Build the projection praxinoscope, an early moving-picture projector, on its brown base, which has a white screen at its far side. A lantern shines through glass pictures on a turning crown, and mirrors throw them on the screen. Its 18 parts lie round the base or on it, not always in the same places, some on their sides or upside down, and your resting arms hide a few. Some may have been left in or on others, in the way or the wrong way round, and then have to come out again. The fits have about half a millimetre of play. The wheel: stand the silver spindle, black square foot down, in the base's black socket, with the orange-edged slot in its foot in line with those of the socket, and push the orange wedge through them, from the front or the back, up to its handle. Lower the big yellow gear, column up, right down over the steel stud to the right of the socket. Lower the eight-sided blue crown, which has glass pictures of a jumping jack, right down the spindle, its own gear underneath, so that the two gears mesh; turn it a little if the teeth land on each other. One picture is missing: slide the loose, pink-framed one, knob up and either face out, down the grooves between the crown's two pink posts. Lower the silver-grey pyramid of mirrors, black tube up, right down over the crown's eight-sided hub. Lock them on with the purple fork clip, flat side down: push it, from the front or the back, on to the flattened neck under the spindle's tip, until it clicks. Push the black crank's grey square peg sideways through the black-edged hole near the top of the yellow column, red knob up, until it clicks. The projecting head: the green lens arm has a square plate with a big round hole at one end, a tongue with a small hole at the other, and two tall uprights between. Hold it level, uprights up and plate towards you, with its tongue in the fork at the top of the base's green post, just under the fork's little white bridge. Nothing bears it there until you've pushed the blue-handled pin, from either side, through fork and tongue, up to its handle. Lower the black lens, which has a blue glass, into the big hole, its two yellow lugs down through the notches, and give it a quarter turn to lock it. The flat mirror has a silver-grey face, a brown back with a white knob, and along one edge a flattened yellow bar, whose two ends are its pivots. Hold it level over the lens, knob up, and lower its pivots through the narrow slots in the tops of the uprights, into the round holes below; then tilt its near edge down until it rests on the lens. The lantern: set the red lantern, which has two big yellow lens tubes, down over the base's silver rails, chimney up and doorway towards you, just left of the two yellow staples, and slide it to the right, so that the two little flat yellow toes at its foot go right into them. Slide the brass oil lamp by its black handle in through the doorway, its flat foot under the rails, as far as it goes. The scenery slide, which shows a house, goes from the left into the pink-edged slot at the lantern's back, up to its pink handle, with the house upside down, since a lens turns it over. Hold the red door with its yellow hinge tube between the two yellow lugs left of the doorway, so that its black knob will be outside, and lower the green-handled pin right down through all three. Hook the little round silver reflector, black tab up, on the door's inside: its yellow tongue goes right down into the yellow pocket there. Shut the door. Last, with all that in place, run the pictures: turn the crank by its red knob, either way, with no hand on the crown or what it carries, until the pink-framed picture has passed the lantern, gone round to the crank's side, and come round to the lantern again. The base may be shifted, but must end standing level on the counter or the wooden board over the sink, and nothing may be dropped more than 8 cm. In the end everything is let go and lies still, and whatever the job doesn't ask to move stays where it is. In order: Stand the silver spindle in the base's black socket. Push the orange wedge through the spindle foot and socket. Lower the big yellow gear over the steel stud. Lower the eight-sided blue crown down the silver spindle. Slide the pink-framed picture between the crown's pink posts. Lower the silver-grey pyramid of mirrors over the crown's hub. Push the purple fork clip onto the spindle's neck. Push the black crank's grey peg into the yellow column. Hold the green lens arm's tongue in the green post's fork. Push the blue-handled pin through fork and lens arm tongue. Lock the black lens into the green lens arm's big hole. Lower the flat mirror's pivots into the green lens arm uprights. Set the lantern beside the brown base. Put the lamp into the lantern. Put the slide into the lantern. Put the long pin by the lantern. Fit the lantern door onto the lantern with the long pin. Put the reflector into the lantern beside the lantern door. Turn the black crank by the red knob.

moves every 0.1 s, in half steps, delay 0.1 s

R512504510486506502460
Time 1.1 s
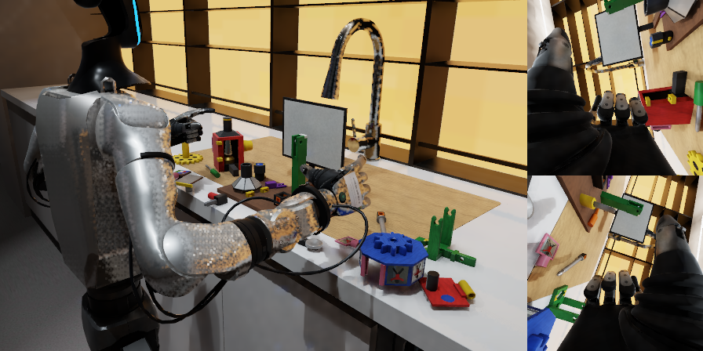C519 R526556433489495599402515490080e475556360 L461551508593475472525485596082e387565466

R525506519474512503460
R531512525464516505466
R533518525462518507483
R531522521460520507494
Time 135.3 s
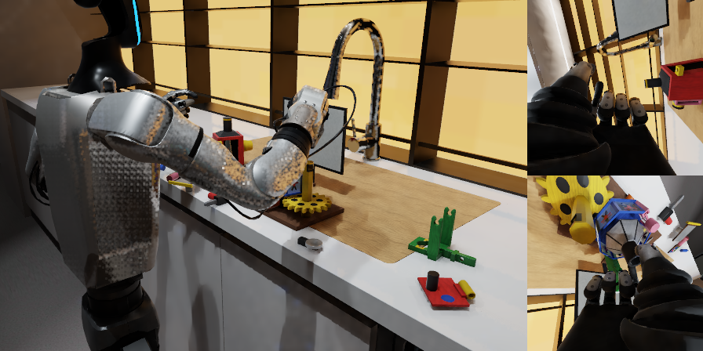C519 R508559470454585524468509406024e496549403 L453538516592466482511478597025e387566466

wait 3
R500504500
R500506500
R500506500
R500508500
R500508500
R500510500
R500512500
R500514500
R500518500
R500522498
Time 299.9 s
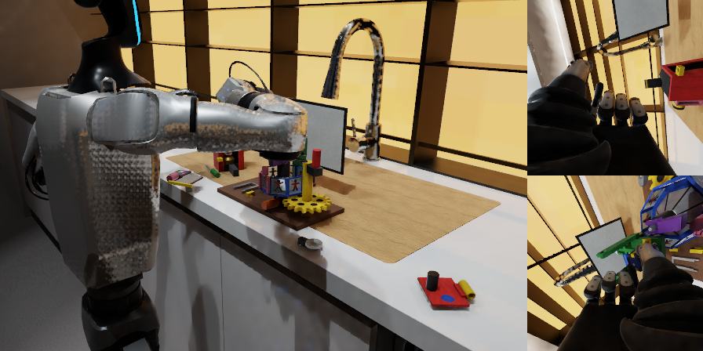C519 R504549475558578525515519403027e503528400 L453538516592466481511478597032e385563468

R500504500
R500506500498500502490
R500508500
R500514500
R500516500496498502490
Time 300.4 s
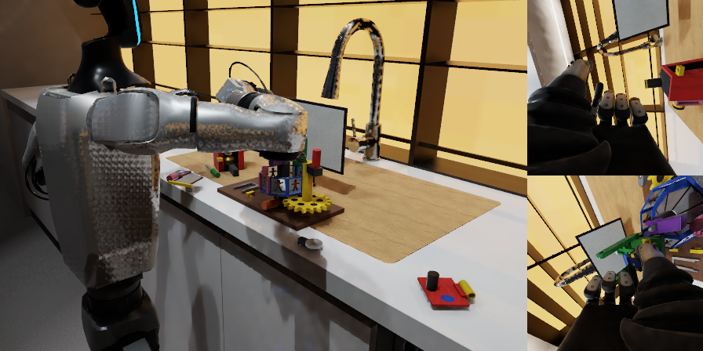C519 R504549475558578525515520403027e503528400 L453538516592466481511478597032e385563468

R500522500494498504490
R500500500500500500490
hold
R498500498
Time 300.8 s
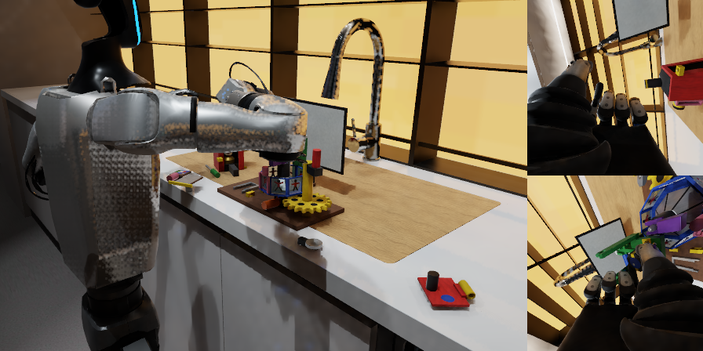C519 R504549475558578525515520403027e503529400 L453538516592466481511478597032e385563468

hold
R500504496498498502490
R500504496498496502490
R500506496
R498504498
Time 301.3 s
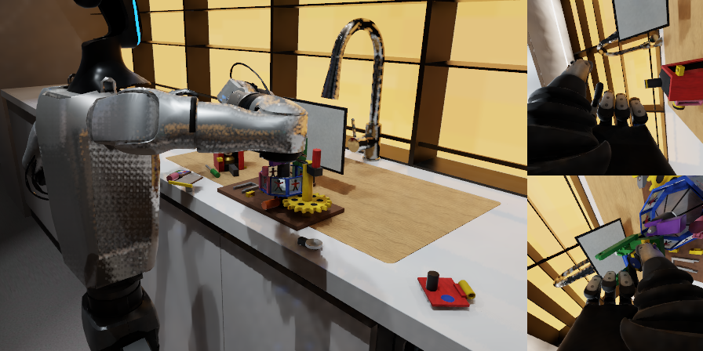C519 R505550475558578525516519403027e503529400 L453538516592466481511478597032e385563468

R498504498
R498506498
R498508500
R498508500
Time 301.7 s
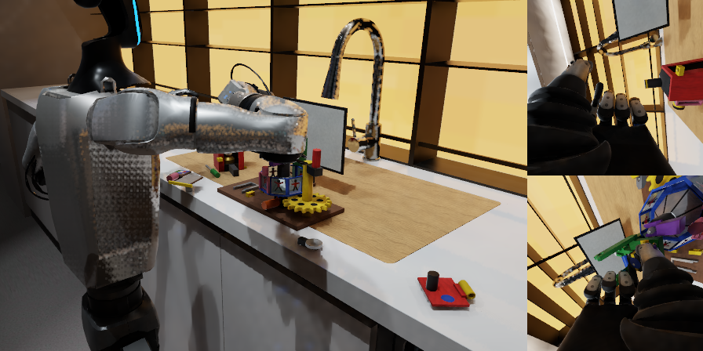C519 R505550475557578525516520403027e503529399 L453538516592466481511478597032e385563468

R498512500496498502490
R498514500
R498516500496498504490
R500518500496498504490
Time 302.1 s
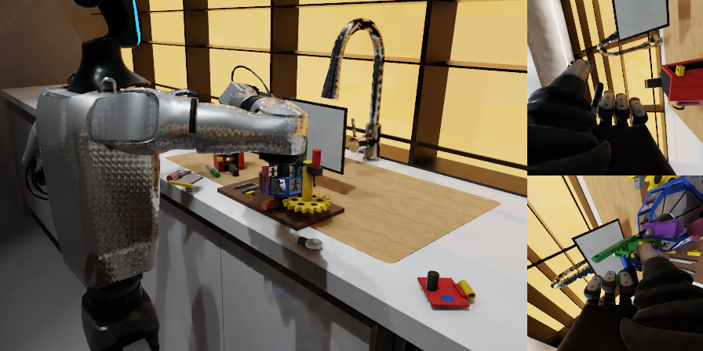C519 R505552475557579525516519403027e503529399 L453538516592466481511478597032e385563468

R498514500
R498510500
R496508500
R496508498
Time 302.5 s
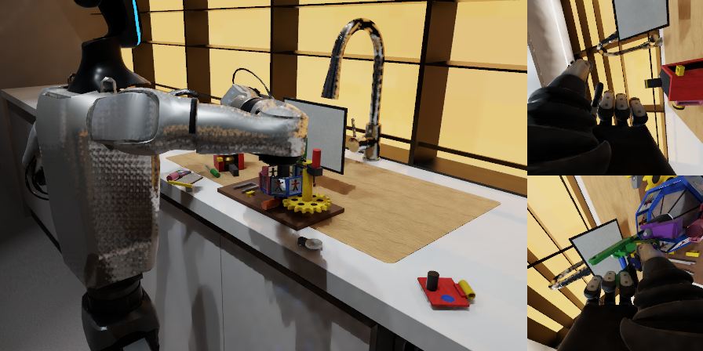C519 R505553475556579525517519403027e503529399 L453538516592466481511478597032e385563468

R496508498
R496508498
R498508498
R498506498
R498506498
R498504498498486500490
R502500500498472498490
R500500500496460496490
R500500500494458498490
R500500500494460498490
